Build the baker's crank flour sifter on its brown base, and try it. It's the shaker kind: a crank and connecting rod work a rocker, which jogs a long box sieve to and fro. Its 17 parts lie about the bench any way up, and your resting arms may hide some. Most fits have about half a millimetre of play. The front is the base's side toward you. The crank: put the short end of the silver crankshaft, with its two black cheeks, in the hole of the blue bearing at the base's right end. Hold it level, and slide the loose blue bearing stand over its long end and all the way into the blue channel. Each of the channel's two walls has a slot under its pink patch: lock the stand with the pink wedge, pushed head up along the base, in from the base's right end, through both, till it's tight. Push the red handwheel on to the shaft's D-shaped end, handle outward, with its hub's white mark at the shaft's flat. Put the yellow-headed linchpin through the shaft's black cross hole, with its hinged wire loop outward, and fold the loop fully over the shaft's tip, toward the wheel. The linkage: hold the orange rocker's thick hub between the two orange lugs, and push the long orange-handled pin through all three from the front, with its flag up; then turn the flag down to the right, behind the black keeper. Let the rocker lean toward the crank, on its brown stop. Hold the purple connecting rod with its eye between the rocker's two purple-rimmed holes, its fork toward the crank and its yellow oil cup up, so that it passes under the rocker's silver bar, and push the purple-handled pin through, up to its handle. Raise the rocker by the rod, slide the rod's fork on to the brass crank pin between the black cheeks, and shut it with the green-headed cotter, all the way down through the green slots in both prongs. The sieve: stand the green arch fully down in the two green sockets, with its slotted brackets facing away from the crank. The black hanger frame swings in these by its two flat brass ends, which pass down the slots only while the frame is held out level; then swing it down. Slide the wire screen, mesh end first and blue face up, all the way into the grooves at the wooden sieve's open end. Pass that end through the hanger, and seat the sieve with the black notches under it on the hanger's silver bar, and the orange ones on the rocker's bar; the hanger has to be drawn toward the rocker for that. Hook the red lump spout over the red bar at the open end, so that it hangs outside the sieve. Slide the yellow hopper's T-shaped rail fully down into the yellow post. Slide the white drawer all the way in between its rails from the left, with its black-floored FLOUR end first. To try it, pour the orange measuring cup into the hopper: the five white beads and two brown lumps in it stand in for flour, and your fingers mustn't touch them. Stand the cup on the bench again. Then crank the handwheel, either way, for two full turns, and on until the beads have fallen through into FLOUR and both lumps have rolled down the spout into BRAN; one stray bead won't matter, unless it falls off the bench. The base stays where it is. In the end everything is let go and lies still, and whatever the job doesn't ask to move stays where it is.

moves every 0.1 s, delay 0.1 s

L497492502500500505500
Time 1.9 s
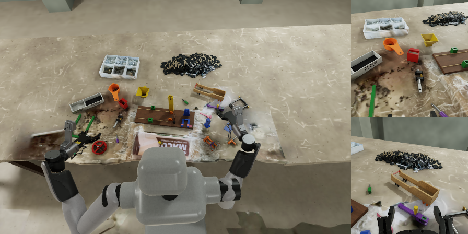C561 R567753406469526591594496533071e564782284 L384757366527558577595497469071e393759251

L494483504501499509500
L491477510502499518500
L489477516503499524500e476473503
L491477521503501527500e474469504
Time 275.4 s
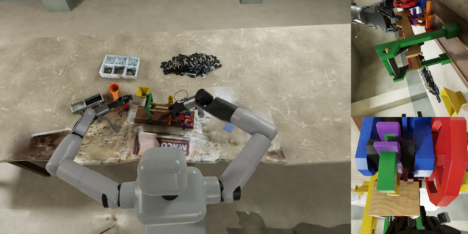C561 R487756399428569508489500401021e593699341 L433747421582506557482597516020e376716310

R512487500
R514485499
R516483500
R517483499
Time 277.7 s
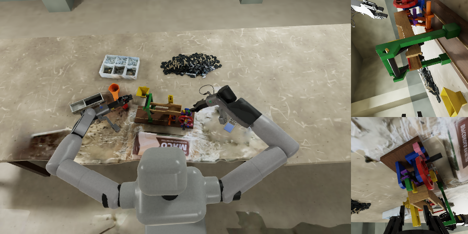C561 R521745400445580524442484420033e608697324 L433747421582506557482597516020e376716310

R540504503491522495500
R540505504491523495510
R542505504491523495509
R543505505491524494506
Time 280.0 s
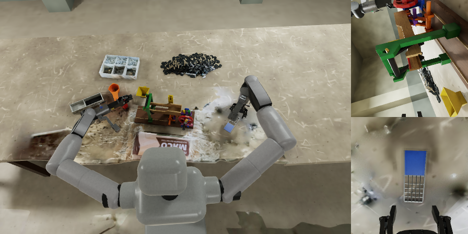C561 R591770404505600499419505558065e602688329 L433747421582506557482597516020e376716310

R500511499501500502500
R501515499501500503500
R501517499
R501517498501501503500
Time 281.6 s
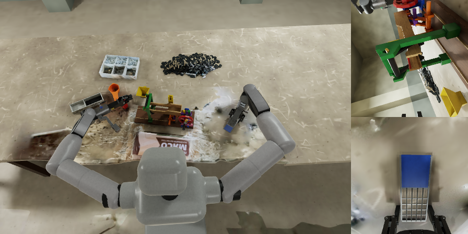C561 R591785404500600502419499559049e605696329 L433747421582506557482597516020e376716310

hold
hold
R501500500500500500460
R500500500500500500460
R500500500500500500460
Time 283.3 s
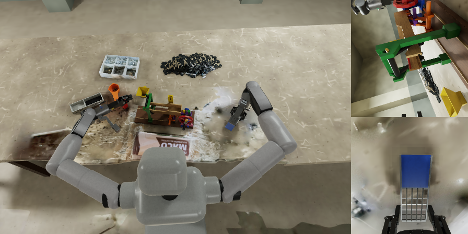C561 R592778404500600501419499559049e605694328 L433747421582506557482597516020e376716310

R499490501
R499496501
hold
hold
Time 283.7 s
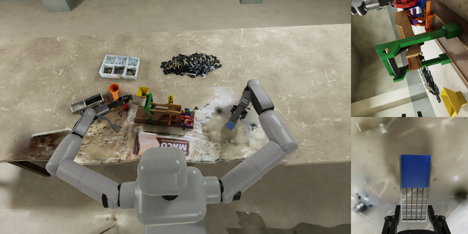C561 R591775404500600501419499559049e605693327 L433747421582506557482597516020e375716309

R494492500501501503490 L497491493
R489485500502502505490 L494481485500501502500
R474478501505504513490 L500468472501504506500
R461474502506506519490 L509462462501506509500
R453472501506509523490 L521459455502508511492
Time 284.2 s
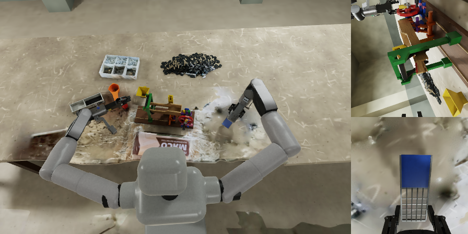C561 R583769403486599505423486562049e607692324 L433741412583512554476596515020e372712302

R447472500506511525490 L528460452502509512492
R446473498505512526490 L536463452502510512494
R446473496503512526490 L540466453502510513500
R447474494500513525490 L546474459502509512500
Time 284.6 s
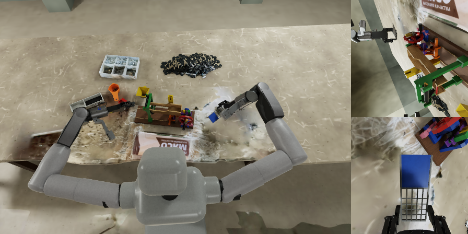C561 R562758403453587516445457572049e613695316 L445728394585528544461590518013e369708291

R446474493498514524490 L548479466502509511500
R446475492496516522490 L542491480501507508500e503500513
R446476490494516521490 L536497492502504504500e504502517
R447478488491517519490 L520503498
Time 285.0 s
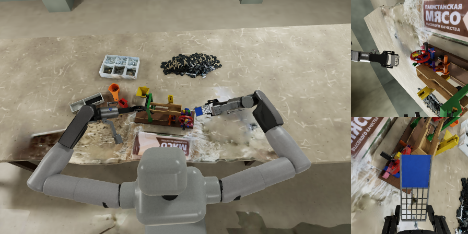C561 R539747400431568526480448583049e616699310 L462722384585539536451584524013e369706291

R448481487488518516490e503510495 L507502497
R448485484485519511490e500505503
R448491481482519508490
R452496478482516502490
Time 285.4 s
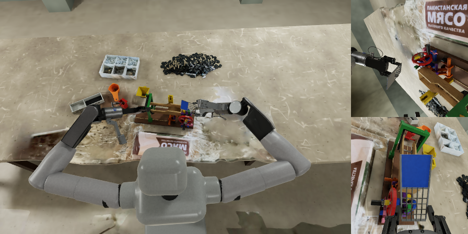C561 R519740396427559535517466592049e616701309 L466723384585540535451584524013e370706293

R456498478482514498490
R461499479484512495490
R466501480485510492490
R472502481486507491490e476482533
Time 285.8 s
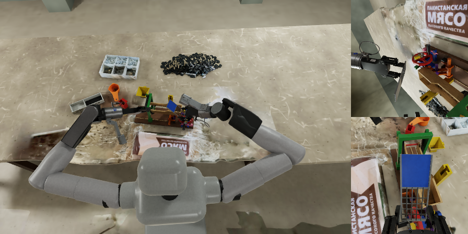C561 R504740387438571533538491592049e611694319 L466723384585539535451584524013e370706293

R476501483488505491490e474481530
R481502487491504493490
R487501491494503493490
R493499496497501496490
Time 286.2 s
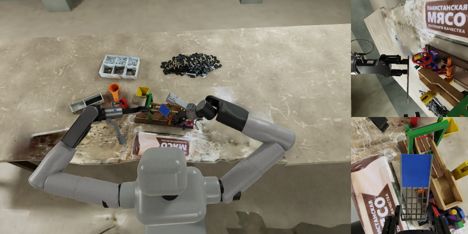C561 R495741380449582526546501589049e602687328 L466723384585539535451584524013e370706293

R497499500
hold
hold
hold
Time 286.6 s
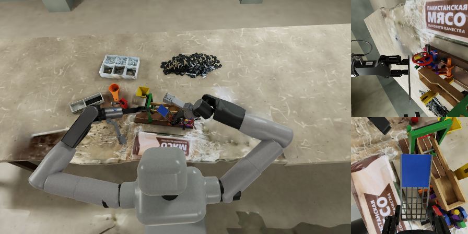C561 R494741380451584525546501589049e599685330 L466723384585539535451584524013e370706294

L508503503
L516506506
L522510507
L524512507500500501500
L521511506
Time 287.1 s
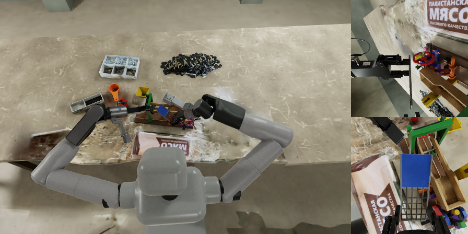C561 R494741380451584525546501589049e599685330 L472725387585539536451584525013e371706298

L518509504
L513508504
L511507504
L506504503
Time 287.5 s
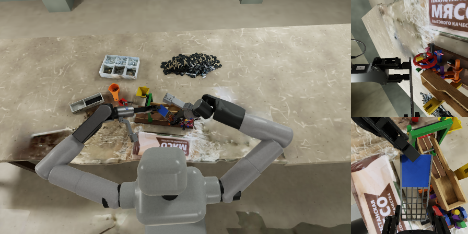C561 R494741380451584524546501589049e599685330 L478728389584540536450583525013e372706303

L502502501
hold
hold
hold
L500501501499500500488
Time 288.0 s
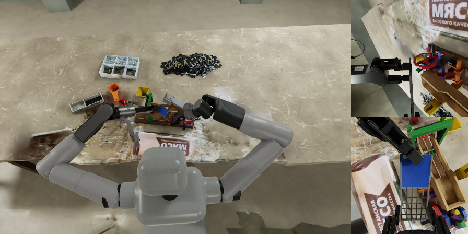C561 R494741380451584525546501589049e599685330 L479728389584540536450583525013e373706304

L500501500499500500488
L500501500500501500495
hold
hold
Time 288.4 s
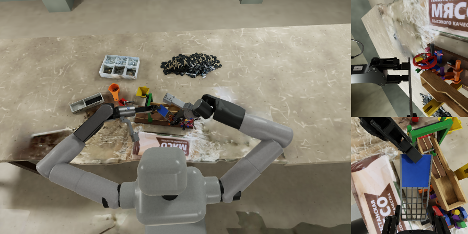C561 R494741380451584524546501589049e599685330 L479729389585540535450583525002e373706304

hold
hold
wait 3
R500500500500500500516
R500500500500500500516
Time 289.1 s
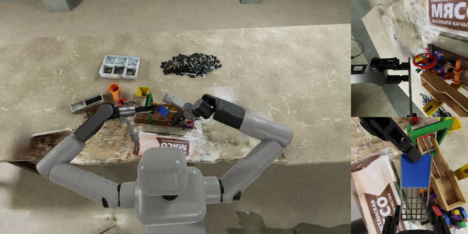C561 R494741380451584524546501589049e599685330 L479729389585540535451583525002e373706304

R501499499500500500514
R501498499e499490495
R503494498e500488491
R505489497
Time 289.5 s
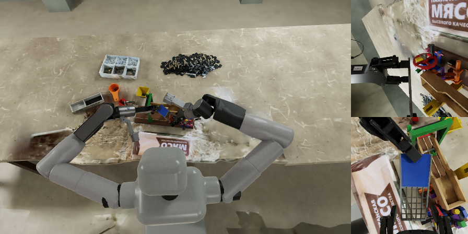C561 R495741380451584524546501589063e599683329 L479729389585540535451583525002e373706304

R508484495
R510481494
R510479494
R510478494e505489483
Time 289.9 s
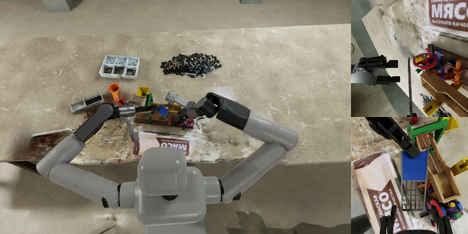C561 R498735378452584524546501589063e601681325 L479729389585540535451583525002e373706304

R506486497e502489487
R503493501
hold
hold
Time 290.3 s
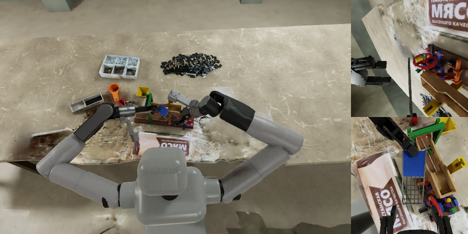C561 R501731377452584525546501589063e602678322 L479729389585540535451583525002e373706304

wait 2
L498488500
R500500500 L497476501500500499499
L485462507500498497499
Re497489494 L474458511500497496499
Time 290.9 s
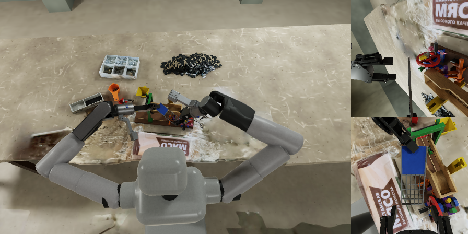C561 R500730377451584524546501589063e602678321 L478723389585539535452584524002e373705304

Re496486493 L456466518500494493499
L446477521498493491499
R496499501501499503500 L439495523497492490499
R491498501500497508500 L439506523497491489499e494517485
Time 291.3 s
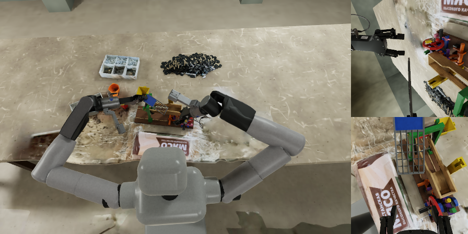C561 R500730377450583525546501589063e602676320 L461711395586531540459589519002e371705299

R482506503500495516500 L441520523496491490499e496518488
R474514505500494522500e511526506 L443527522496492490499
R470525504498493524500e508531511 L447535521495492490499
R468529505498493525500 L449539520495492490499
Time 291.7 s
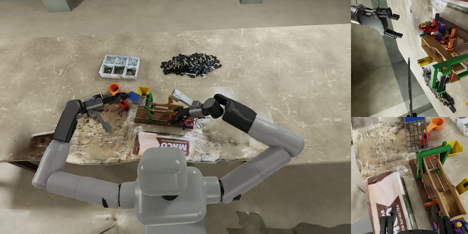C561 R491731379429567521537510592063e605683322 L438718403585519548472595513002e370711295

R470530505497494523500 L454546518495493491499
R474530505497494521500 L458550518495493491499
R479524504498495516500 L467555517495493491499
R485522502497497511500 L472559516496493491499
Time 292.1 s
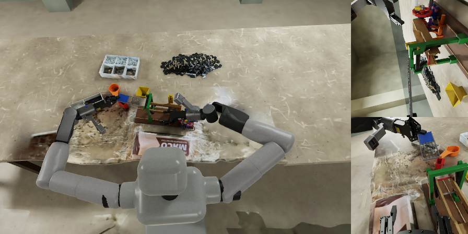C561 R479740381409540513523521595063e604694329 L420734410582509556485599506002e371716297

R491512501498498505500 L491559511496494492499
R497507500 L506557508496495493499e509527510
Re501505500 L521537501497498496499e505520503
Re502505500 L526520498498499498499
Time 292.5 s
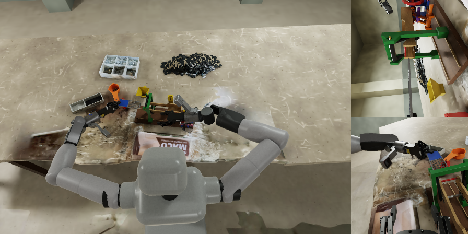C561 R476744382407534509519525595063e602698332 L418755415578503562495600502002e373724302

L517504497
L506501498
hold
hold
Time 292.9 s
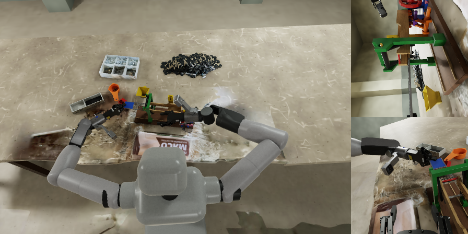C561 R476744381407534509519525595063e602699332 L423758414578503562496600501002e374726302

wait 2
L504498499
L508498499
L507498499
L502499499
hold
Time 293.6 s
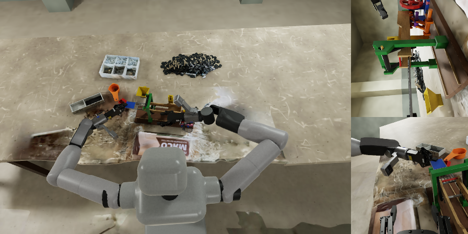C561 R476744381407534509519525595063e602699332 L425758414578503562496600501002e374726301

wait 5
L501499500
L502497500
L502497500
L502497500
L502500500
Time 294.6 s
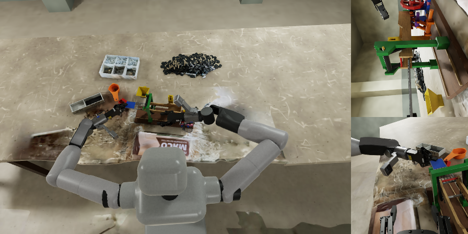C561 R476744382407534509519525595063e602699332 L426757414578503562496600501002e373726301

L501501501
L501503500
L501504500
L501505500
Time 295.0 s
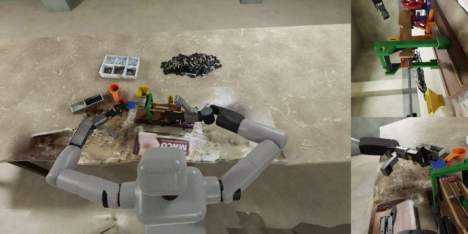C561 R476744382407534509519525595063e602699332 L426757414578502563496600501002e373726301

L501505500
L501503500
L501500500
L501498500
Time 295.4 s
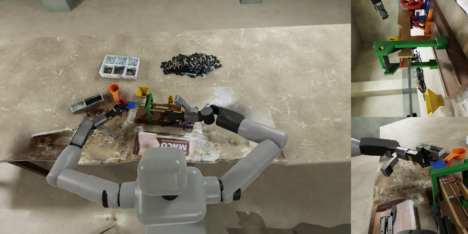C561 R476744382407534509519525595063e602699332 L426758414578502563496600501002e374726301

L501496499
L501497499
L502498500
L502500500
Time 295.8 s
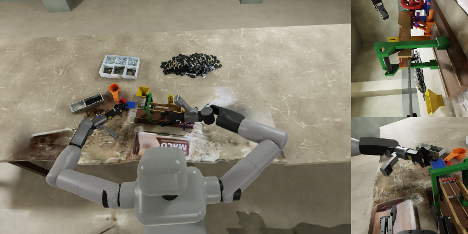C561 R476744382407534509519525595063e602699332 L426757414578503563496600501002e373726301

L501502500
L501503500
L501505500
L502505500
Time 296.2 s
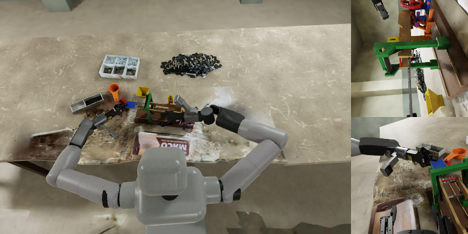C561 R476744382407534509519525595063e602699332 L426757414578502563496600501002e373726301

L502505500
L502503499499500501499
L502502499
L502499499
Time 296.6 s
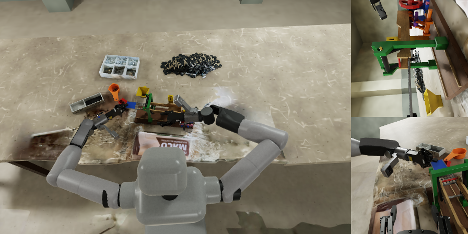C561 R476744382407534509519525595063e602699332 L427758414578503563496600501002e374726301

L502498500
L503498500
L503499500
hold
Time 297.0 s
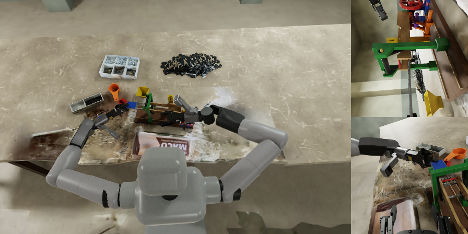C561 R476744382407534509519525595063e602699332 L428758414578503563495600500002e373726301

hold
hold
hold
L503500499500500501509
L505500499
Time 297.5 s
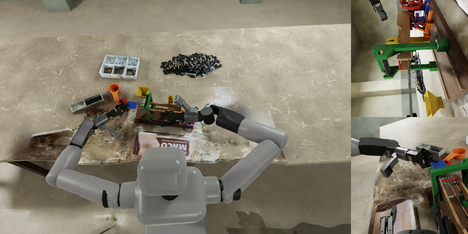C561 R476744382407534509519525595063e602699332 L428758414578504563495600500002e373726300

L506499499
L505499499
L504499499
L504500499
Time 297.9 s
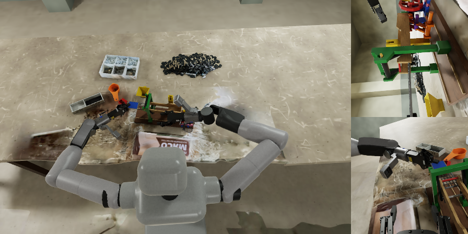C561 R476744382407534509519525595063e602699332 L430758414578504563495600500002e373725300

L504500499
L504500499
L504500499
L505500499
